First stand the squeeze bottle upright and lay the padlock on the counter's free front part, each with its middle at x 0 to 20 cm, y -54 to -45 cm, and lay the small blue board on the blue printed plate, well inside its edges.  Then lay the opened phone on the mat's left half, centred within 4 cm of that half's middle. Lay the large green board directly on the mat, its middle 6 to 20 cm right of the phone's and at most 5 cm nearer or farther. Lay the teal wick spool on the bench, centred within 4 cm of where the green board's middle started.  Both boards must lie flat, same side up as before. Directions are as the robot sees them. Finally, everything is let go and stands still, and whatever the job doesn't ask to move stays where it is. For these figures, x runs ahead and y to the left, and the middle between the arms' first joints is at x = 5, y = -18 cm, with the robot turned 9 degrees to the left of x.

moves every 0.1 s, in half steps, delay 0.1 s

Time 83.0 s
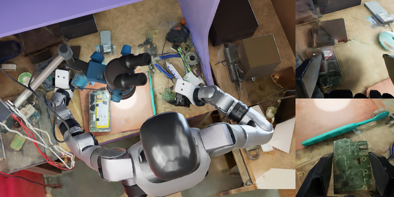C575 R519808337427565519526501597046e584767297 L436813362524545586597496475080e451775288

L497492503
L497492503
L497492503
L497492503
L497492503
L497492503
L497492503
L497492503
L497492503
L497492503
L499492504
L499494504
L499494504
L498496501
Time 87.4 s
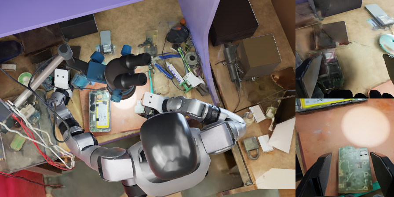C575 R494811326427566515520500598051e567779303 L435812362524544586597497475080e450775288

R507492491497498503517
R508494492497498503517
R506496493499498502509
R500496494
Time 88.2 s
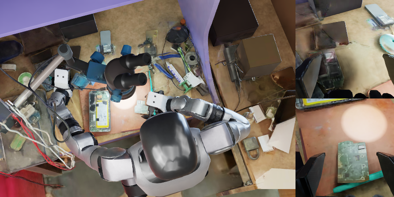C575 R496809326426566514519500598068e570778303 L435812362524544586597497475080e450775288

R495500495
R495500495
R497500495
R495500495
R495500495
R495500495
R495500495
R495500495
R497500495
R497500495
R497500495
R497500495
R497500495
R497500495
R497500495
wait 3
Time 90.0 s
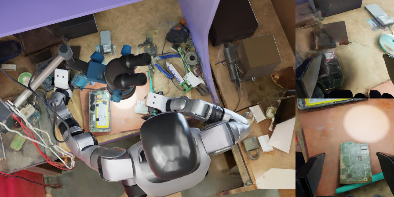C575 R496809325426566513518501598068e569778303 L435812362524544586597497475080e450775288

hold
R488508507501500496500
R477518514502500492500
R481528517501500488500
R489534516500502485500
R497532510500502485500
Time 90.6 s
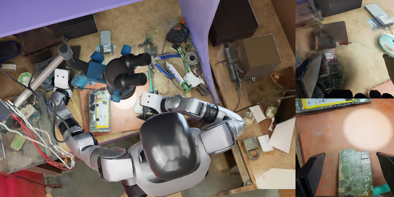C575 R492811326427568512517500599068e565779305 L435812362524544586597497475080e450775288

R500528508500502485500
R503518505499500489500
R504512507500500492500
R503506505
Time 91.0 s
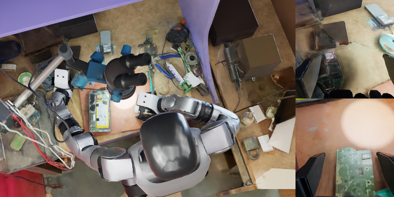C575 R491815327432572512517500598068e563780307 L435812362524544586597497475080e450775288

R501504504
R501502504502502499460
R503502505502502499460
R503502505502500499460
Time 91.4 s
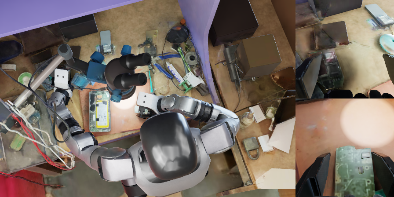C575 R492816327433573512517500598050e562780307 L435812362524544586597497475080e450775288

R501502504500500500460
R499500504500500500460
R501500504500500500460
R499492504501500504490
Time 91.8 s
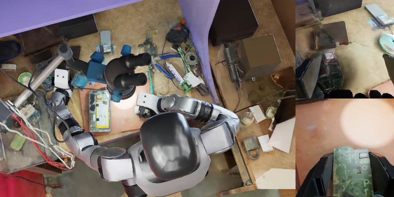C575 R491816327432573512517500598046e563780307 L435812362524544586597497475080e450775288

R497484503504500509490
R496478505505502512490
R496476507504502514490
R498482508504502509490
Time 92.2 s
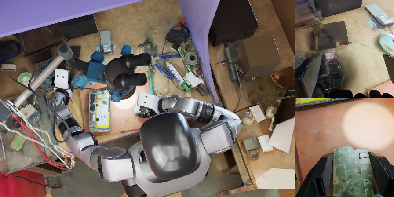C575 R491814327429569513517500598046e564780306 L435812362524544586597497475080e450775288

R500492506
R501496504
R501498504
R503498505
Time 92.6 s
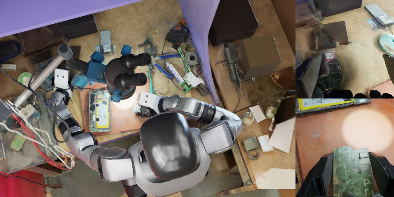C575 R490812327426566513518500598046e564780305 L435812362524544586597497475080e450775288

R503500505
R502500507
R503500505
R503500505
R502500507
R502500507
R502500507
R502500507
R503500505
R503500505
R501500504
R501500502
R501502502
R501500502
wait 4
R489502495501498504490
R478504488500496508490
R473506484500496508490
R477504485498496506490
R485508487498496506490
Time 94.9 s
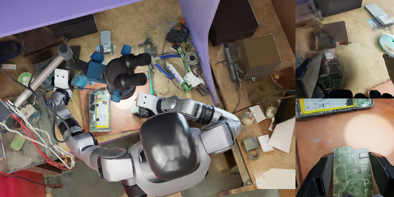C575 R488812326424564513517500599046e563781305 L435812362524544586597497475080e450775288

R486510490498498506490
R484508489498498506490
R488506490
R494510492
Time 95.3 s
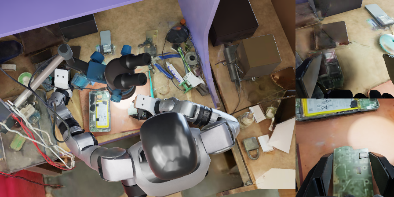C575 R486814325422562512516501599046e562781304 L435812362524544586597497475080e450775288

R495514495
R495510495
R496506493
R498504493
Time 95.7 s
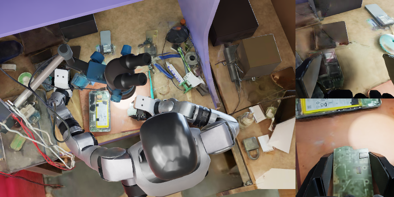C575 R485816325422562512516500599046e562782304 L435812362524544586597497475080e450775288

R498504493
R497502495
R497502495499498502515
R498502493499498502515
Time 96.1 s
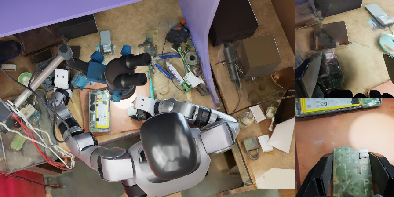C575 R485816325422562512516500599047e562782303 L435812362524544586597497475080e450775288

R498500493499498502512
R498502493
R497502495
R497502495
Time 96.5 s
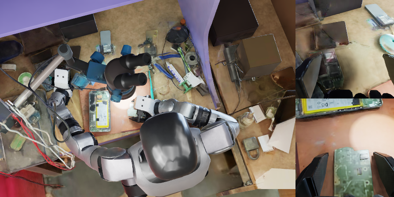C575 R485816325422561512515500599059e562782303 L435812362524544586597497475080e450775288

R497502495
R497500495
R499500496
R499500496
R497500495
R497500495
R497500495
R497500495
R497500495
R497500495
R497500495
R499500496
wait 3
R511478497 L518506511502500494500
R522454496 L533510522503498490500
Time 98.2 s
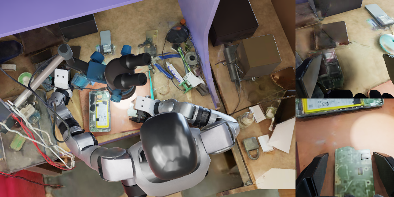C575 R485816324422561511515501599059e563781303 L436812362524544586597496475080e451775288

R546448500500510500500 L540514528503496488500
R563456503498518501500 L538514527501496488500
R559468506499518502500 L530510521500496492500
R559472512501520504500 L523510513500498494500
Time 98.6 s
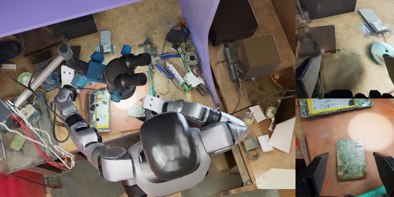C575 R493809324423562516521501598059e569779300 L442813367526541587597490476080e454775292

R567478514501524504500 L522506512502498494500
R561482513501524504500 L520506510
R560476515505524505500 L516504509
R566476516505524505500 L514502508501500496500
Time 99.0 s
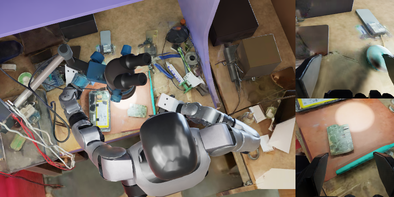C575 R505806325425561526534502594059e578775291 L445815369525541588597488478080e455776293

R562478515503522503500 L513502506
R559472519505522505500 L513502506
R566472516503524505500 L515502506
R562474515503522503500 L515502506
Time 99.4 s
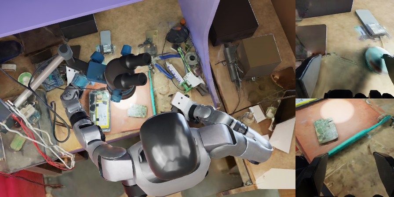C575 R517803327429560538548501588059e584769283 L446815369525540588597487479080e456776294

R562470517505522505500 L515502506502502499500
R567466519505522505500 L517502505
R562470515503520503500e519446468 L515502504
R562464517505520504500e516446471 L512500503
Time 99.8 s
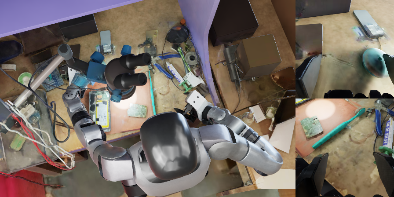C575 R529799329434558548559501580059e587761274 L448815370525539588597486478080e457776294

R568462517503524503500 L508502502
R564466518503522503500 L508502502
R562464517504520501500 L508502500
R562466515504520501500 L510502501
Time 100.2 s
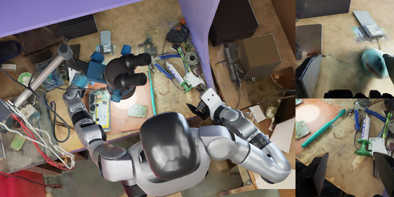C575 R539793331440556557569501572059e589752268 L448815370525539588597486479080e457776294

R561468513503520503500 L510500503
R540478511503514503500 L508504500
R535484510502512501500e502472494 L508504500
R535486508500510500500e503472497 L508504500
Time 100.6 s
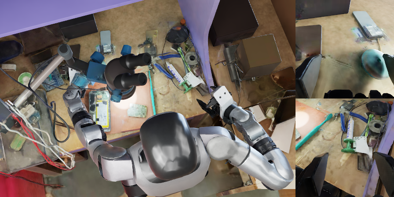C575 R547789333444554563575500566059e588748263 L448815370525539589597486478080e457776294

R536486506500510500500 L508504500
R533488507500510500500 L508504500
R528492506500510500500 L508500502
R522494504500508500500 L508500502
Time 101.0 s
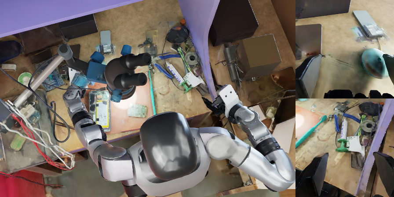C575 R552786333447554566578500563059e589745262 L448815370525539588597486479080e457776294

R520496501498508499500 L508500502
R522496502498508499500 L508500502
R524496503498508499500 L508500502
R524496503498508499500e502480501 L508502502
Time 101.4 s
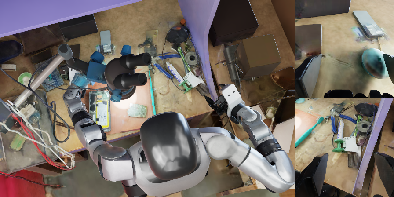C575 R554785334449553568580500560059e588744261 L448815370525539588597486479080e457776294

R520498501498506499500e502480501 L508502502
R514498502 L508500500
R512500503 L510500501
R510502501 L510500503
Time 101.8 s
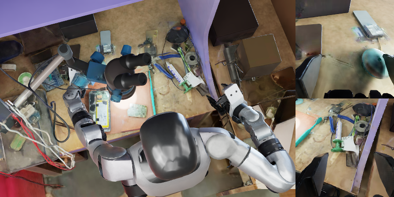C575 R555784334449553568580501559059e589742261 L448815370525539588597486478080e457776295

R510502501 L508504500
R510502501 L508504500
R510502501 L508502500
R510502501 L508502500
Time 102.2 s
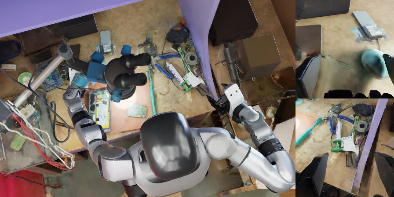C575 R555784334449553568581501559059e589742261 L448815370525539588597486479080e457776294

R510502501 L508504500
R508502500 L508504500
R506502500 L508506500
L508502500
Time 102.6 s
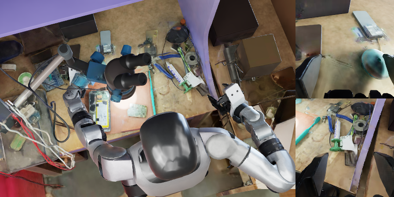C575 R556784334450554568581501558059e589741261 L448815370525539588597486479080e457776294

L508502500
L508500502
L508504500
L508504500
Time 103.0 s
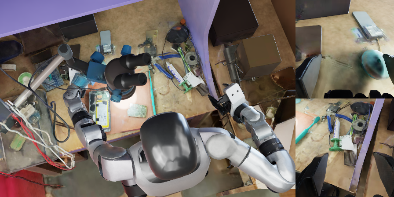C575 R556784334451554569581500558059e589741261 L448815370525539589597486478080e457776294

L508502500
L508502500
L508502500
L508504500
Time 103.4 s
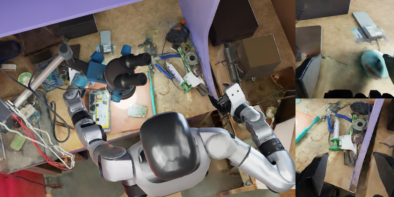C575 R557785334451554569581500558059e589741261 L448815371525539589597486478080e457776294

L506504500
L506506500
L508504500
L508502500
L508500500
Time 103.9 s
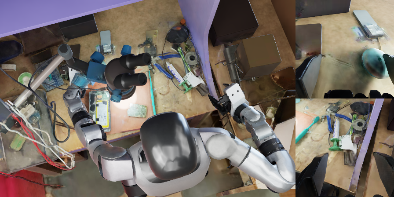C575 R557785334451554569581500558059e589741261 L448815370525539588597486479080e457776295

L508502500
L508504500
L508504500
L508504500
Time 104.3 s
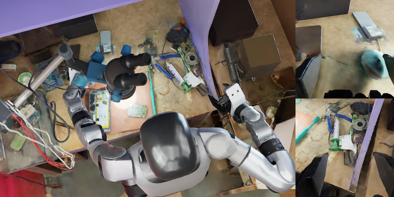C575 R557785334451554569581500558059e589741261 L448815370525539589597486478080e457776294

L508502500
L508502500
L510504501498504501500
L510510501497504503500
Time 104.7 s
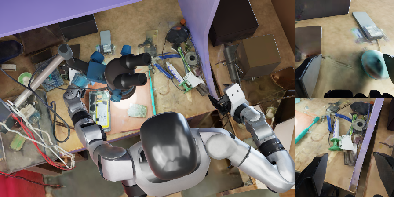C575 R557785334451554569581500558059e589741261 L448815371525539589597486478080e457776295

L510512501495504505500
L510510501496504507500
L508510500494504507500
L508508500495502505500
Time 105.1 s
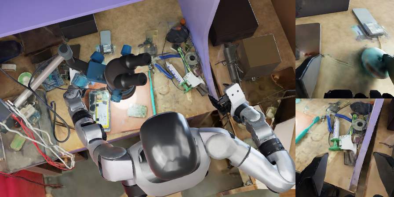C575 R557785334451554569581500558059e589741261 L448816371525541587597488478080e457776295

L505510497495502503500
L503510497495502503500
L498510493495502505492
L492510492493500504492
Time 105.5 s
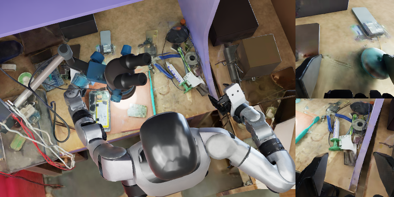C575 R557785334451554569581500558059e589741261 L449816371525542587597488477079e457775295

L488508490493500504488
L487510488491500504491
L485510487491500504489
L485510487491498504492
